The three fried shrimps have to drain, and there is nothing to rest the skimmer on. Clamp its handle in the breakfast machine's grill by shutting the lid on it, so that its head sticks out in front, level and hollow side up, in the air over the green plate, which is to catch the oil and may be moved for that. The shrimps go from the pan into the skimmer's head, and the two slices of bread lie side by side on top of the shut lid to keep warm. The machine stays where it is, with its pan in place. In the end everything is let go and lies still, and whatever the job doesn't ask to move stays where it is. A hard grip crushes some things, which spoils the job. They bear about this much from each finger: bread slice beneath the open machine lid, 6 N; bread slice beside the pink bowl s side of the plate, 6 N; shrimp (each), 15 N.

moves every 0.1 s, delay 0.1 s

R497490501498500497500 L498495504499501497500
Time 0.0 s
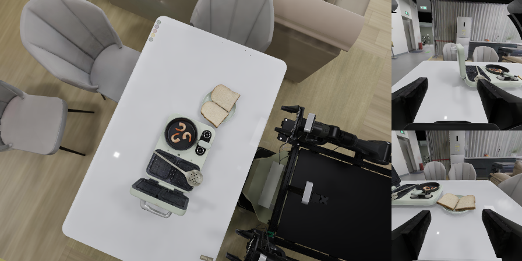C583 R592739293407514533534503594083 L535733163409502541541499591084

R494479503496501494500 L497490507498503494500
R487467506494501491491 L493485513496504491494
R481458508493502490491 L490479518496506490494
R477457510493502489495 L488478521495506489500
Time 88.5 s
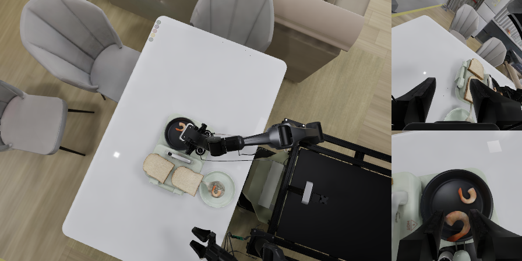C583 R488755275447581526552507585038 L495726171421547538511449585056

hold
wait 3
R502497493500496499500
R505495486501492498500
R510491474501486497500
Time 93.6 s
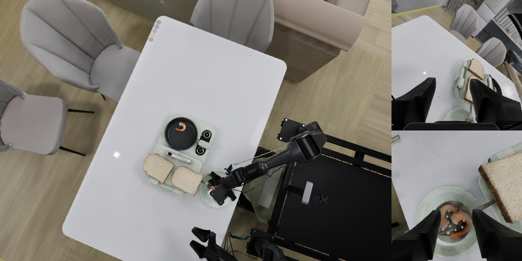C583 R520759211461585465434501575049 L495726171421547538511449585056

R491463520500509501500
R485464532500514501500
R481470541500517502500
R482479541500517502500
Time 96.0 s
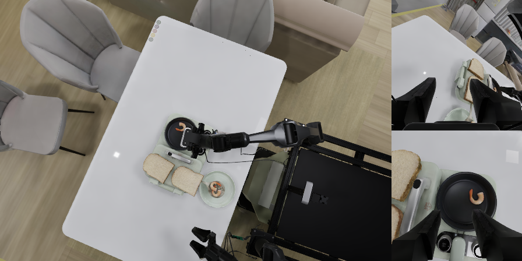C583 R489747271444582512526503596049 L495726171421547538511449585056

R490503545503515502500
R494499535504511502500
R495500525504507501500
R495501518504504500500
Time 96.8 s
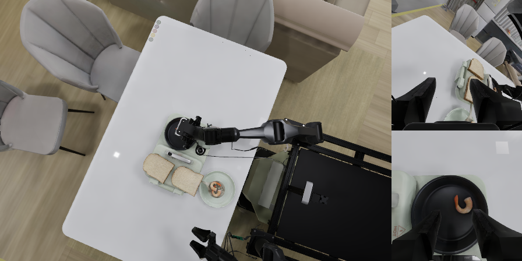C583 R484757281449584519540503592049 L495726171421547538511449585056

R498496513503502501500
R498496513503502501500
R498496514503502500500
R498493513503501501500
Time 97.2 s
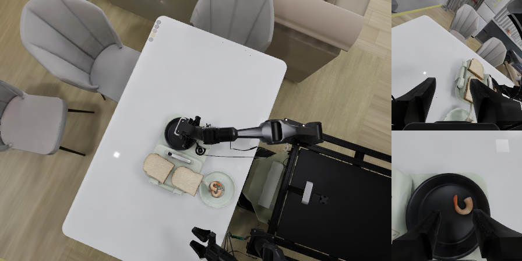C583 R484760282450584519540503591049 L495726171421547538511449585056

R500490513504501501500
R501488512504501501500
R501487512504502501500
R501487512504502501500
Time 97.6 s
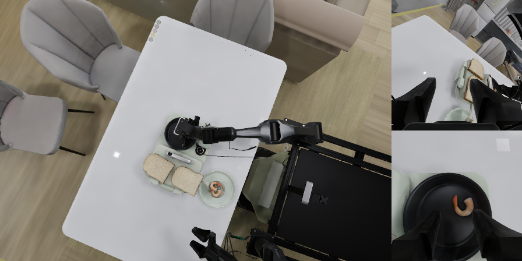C583 R483761282450585519540503591049 L495726171421547538511449585056

R501487512504502501500
R501489511503501501500
R500491509503501501500
R500493505
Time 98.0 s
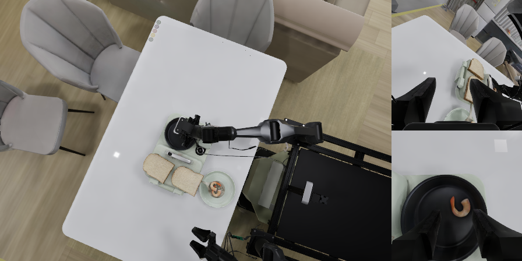C583 R484760284451584521541502591049 L495726171421547538511449585056

R500493502
R500496500
R500498499
hold
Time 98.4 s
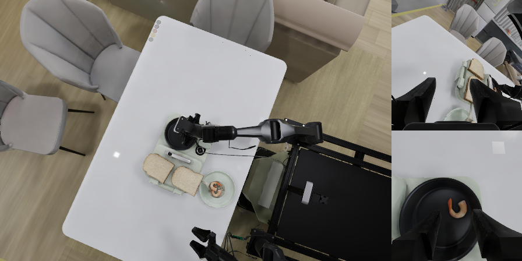C583 R484758285450584522542501591049 L495726171421547538511449585056

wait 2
R498508500499501500500
R496515501
R494521501500502500500
R493526502500503500500
R493525502
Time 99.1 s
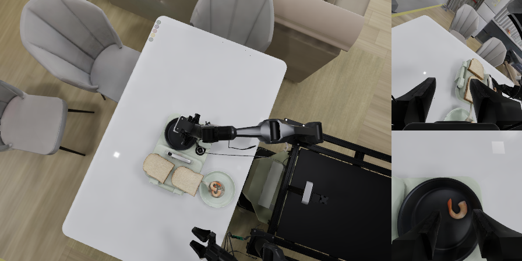C583 R483760286451584523543500590049 L495726171421547538511449585056

R493521501
R493515500
R494513501
R494512501
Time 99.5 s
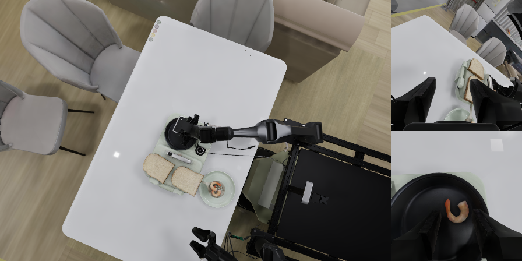C583 R482766286452584524544500590049 L495726171421547538511449585056

R495513501
R496512502
R497509501
R498507502
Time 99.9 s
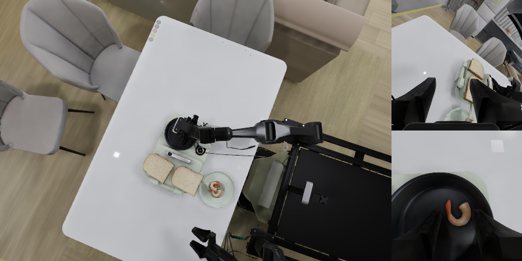C583 R481768286451584524544500590049 L495726171421547538511449585056

R498507502
R498507502499501501495
R498507502500501501495
R499506501500500500495
R500505501500500500495
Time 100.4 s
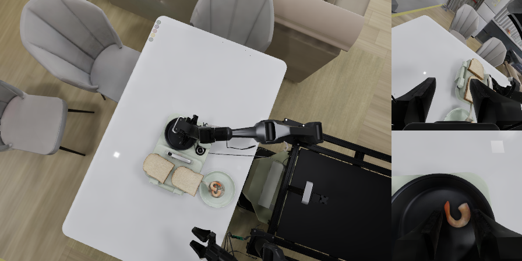C583 R481769286450583524544501590045 L495726171421547538511449585056

R501505501500500499495
R501504501500500499495
R502503501500500499495
R502503501
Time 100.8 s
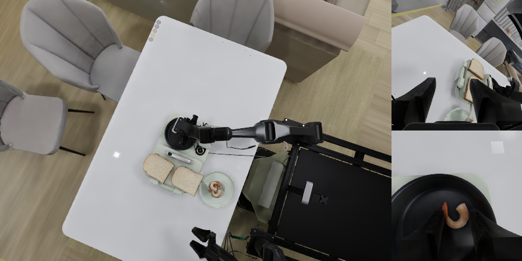C583 R480769286449583524544501590037 L495726171421547538511449585056

R501502501
R502502500
R501502500
R502496500500501499495
R503490500500500499495
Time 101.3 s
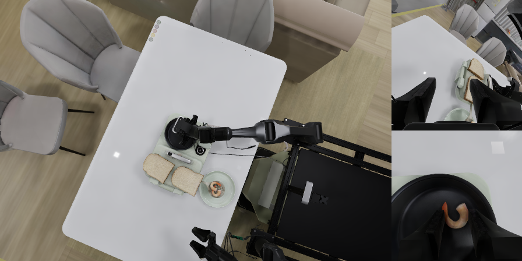C583 R480769286449583524544501590037 L495726171421547538511449585056

R507479498500500499495
R509468497500500499508
R511457495
R511448492
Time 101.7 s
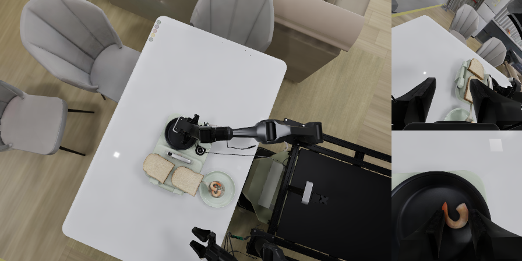C583 R483767287453585525545499589036 L495726171421547538511449585056

R506456491499499503500
R502469492499499504500
R499481492499499503500
R499487492
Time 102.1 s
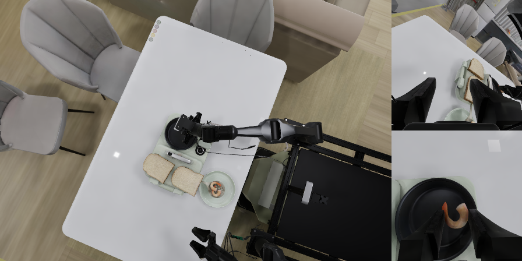C583 R485757287452584525546499589036 L495726171421547538511449585056

R499489492
R498489492499499503500
R498489493
R498491495
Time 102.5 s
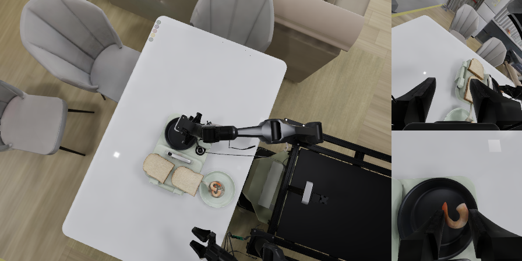C583 R485757286452584525545499589036 L495726171421547538511449585056

R499494498
R499497499
R499498500
hold
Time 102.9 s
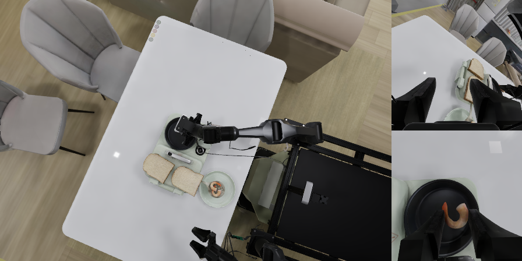C583 R485755285451584524545500589036 L495726171421547538511449585056

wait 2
R505500490500498500500
R511500481500497500500
R517500470500496500500
R519499464500495500500
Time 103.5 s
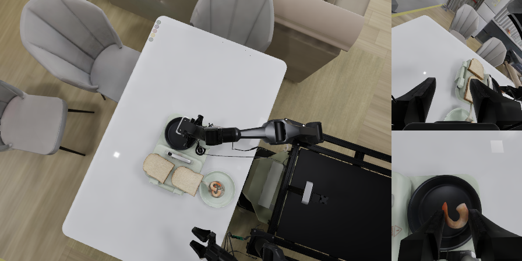C583 R487754282451584523543501590036 L495726171421547538511449585056

R521499462501495500500
R515501475501496500500
R515502476501497500500
R517503473501496500500
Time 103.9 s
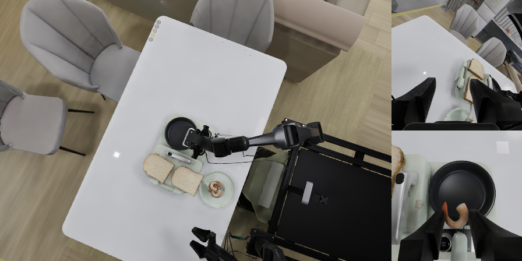C583 R493753269449584519538502592036 L495726171421547538511449585056

R521504469502496499500
R515504475502496499500
R516504475502496499500
R518505473502496499500
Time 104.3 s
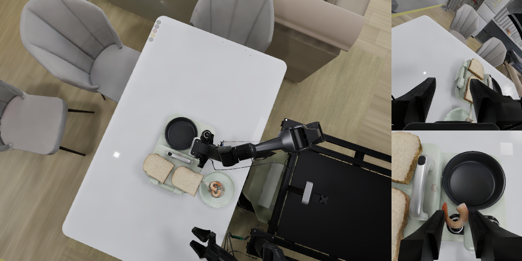C583 R499752260447583516534503594036 L495726171421547538511449585056

R522506469502496499500
R516506476502497499500
R516507475502496499500
R518507473502496498500
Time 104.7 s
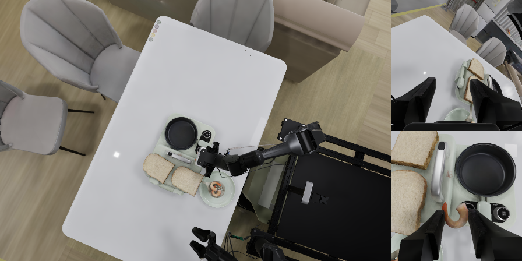C583 R505751250446583514530503595036 L495726171421547538511449585056

R521508470503496498500
R516508476503496498500
R517509477503496498500
R519510475503496497500
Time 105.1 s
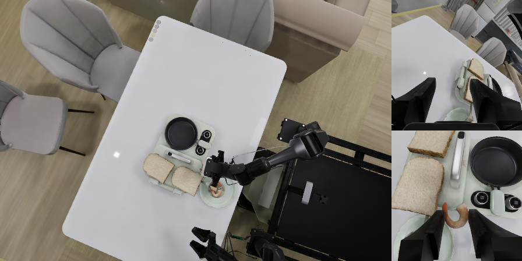C583 R511750239445583510525504597036 L495726171421547538511449585056

R522510471503496498500
R517510478504497498500
R518510478504497497500
R520510476504497497500
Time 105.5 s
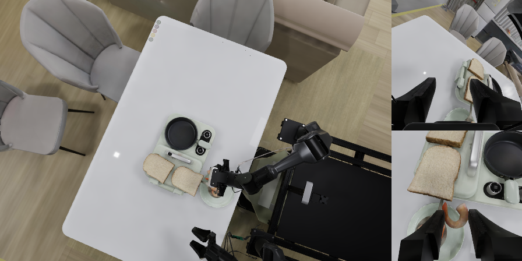C583 R517749229444583507520505598036 L495726171421547538511449585056

R523510473505497497500
R519511481505498497500
R519513481506498497500
R520514478506497497500
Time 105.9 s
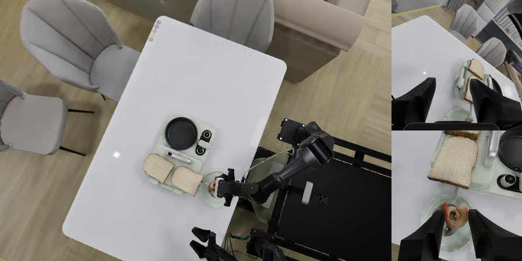C583 R522748219444583503515506599036 L495726171421547538511449585056

R521515477506497497500
R516522484506498497500
R509530495506500497500
R503536504507501497500
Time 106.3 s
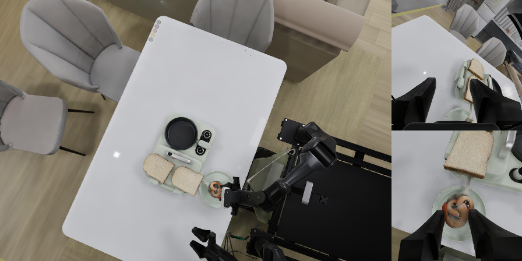C583 R528749210443582500511507599036 L495726171421547538511449585056

R500539506507501497500
R499532506506500498500
R499524506506500498500
R499519507506500498500
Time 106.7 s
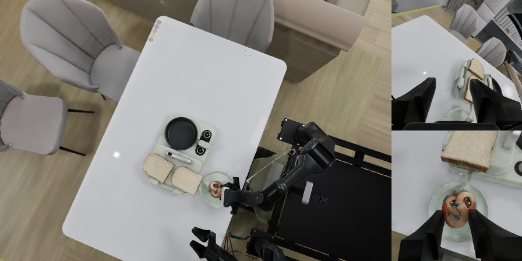C583 R529755210444583501512506599036 L495726171421547538511449585056

R499517507506500498500
R499517507506500498514
R500517508506501498511
R500515507505501498505
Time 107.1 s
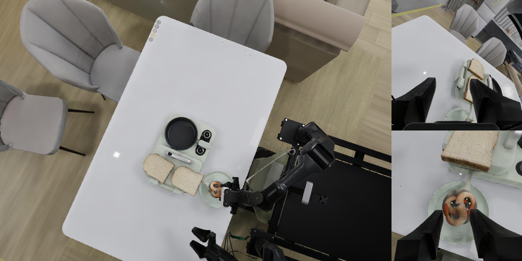C583 R529756210444583502511505599045 L495726171421547538511449585056

R501510505504501498500
R501504504
R501501503
R500499503
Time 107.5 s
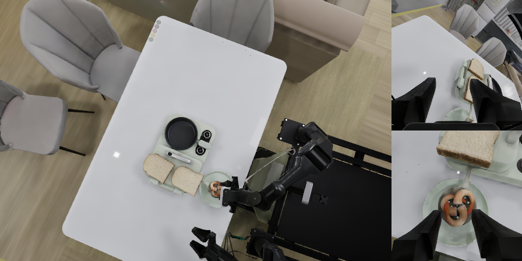C583 R529759211445584505511502599047 L495726171421547538511449585056

R500499502
R504485503
R508471505
R518467511
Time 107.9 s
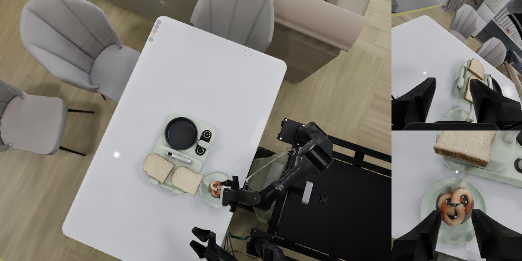C583 R529758212446584507512500599047 L495726171421547538511449585056

R527467515
R533475516
R536482518
R536485518
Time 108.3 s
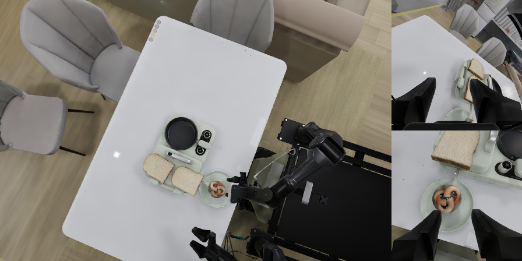C583 R535748216445583506512500599047 L495726171421547538511449585056

R534487517
R524492512
R520495510
R518497509
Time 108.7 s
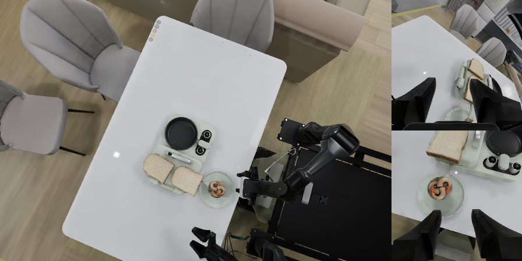C583 R546742223444583505512501599047 L495726171421547538511449585056

R518498508
R516499507
R513501505
R511503504
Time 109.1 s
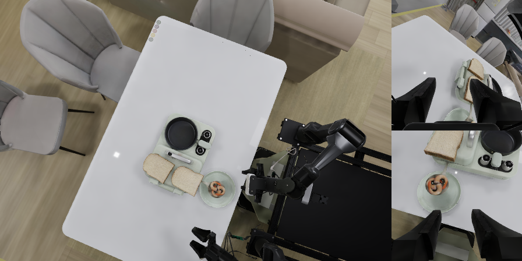C583 R551739226444583505512502599047 L495726171421547538511449585056

R510503503
R509504503
R509504503
R508505502
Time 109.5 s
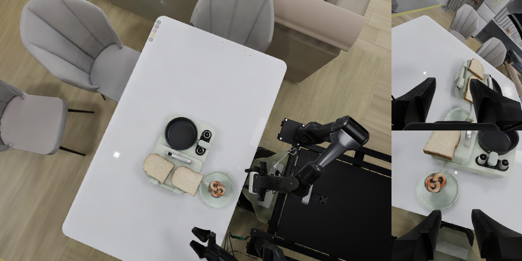C583 R553737227444583505512502599047 L495726171421547538511449585056

R506506501501500497500
R504508499502500497500
R503508499502500497500
R502508498
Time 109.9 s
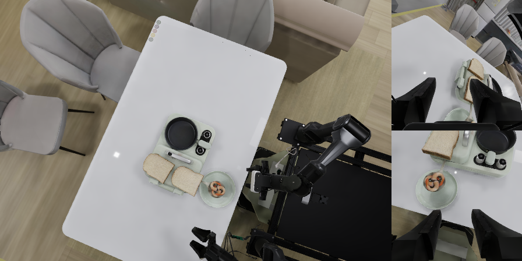C583 R555736228444583505512502599047 L495726171421547538511449585056

R502508497
R501507497
R501506498
R500505499
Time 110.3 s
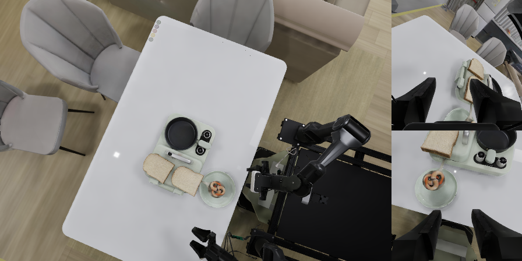C583 R555737228445583506512501599047 L495726171421547538511449585056

R500502499
hold
hold
hold
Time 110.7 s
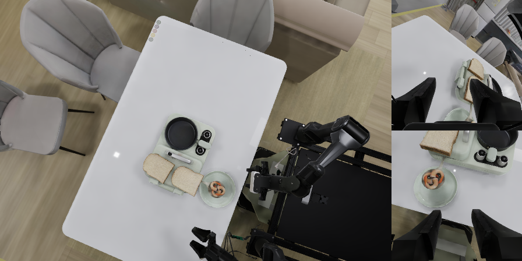C583 R555738228446584506512501599047 L495726171421547538511449585056

hold
hold
hold
hold
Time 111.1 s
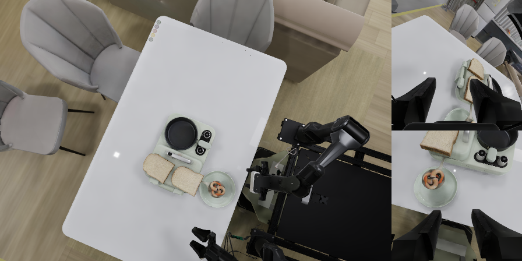C583 R555738228446584506512500599047 L495726171421547538511449585056

hold
hold
hold
hold
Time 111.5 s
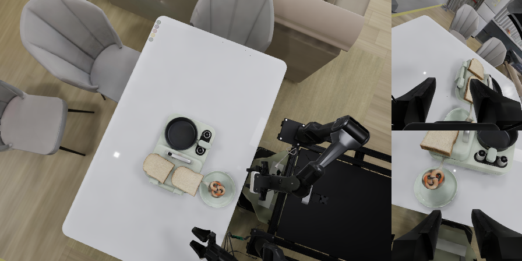C583 R555738228446584506512500599047 L495726171421547538511449585056

hold
hold
hold
hold
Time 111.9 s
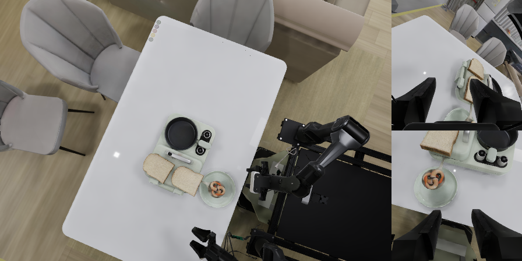C583 R555738228446584506512500599047 L495726171421547538511449585056

done
